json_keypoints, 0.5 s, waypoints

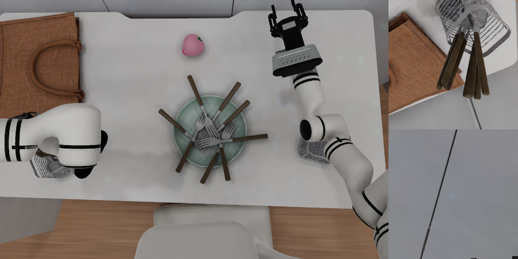R 599 -193 179, 98 16 -10, 18 -93 31, 43. L 278 430 255, 17 76 -63, -90 38 22, 56. Camera 158 -9 889, 18 6 -98, -1 -100 -6
{"right": {"points": [481.3, -211.6, 191.0, 593.6, -163.4, 169.5, 604.9, -222.3, 189.3]}, "left": {"points": [257.8, 338.9, 330.0, 244.1, 444.5, 262.9, 312.3, 415.6, 246.4]}}

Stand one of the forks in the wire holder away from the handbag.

{"right": {"points": [484.3, -200.5, 219.0, 582.7, -145.1, 168.5, 606.2, -190.5, 200.4]}, "left": {"points": [283.2, 340.1, 339.2, 279.0, 445.6, 269.0, 347.2, 404.1, 250.4]}}
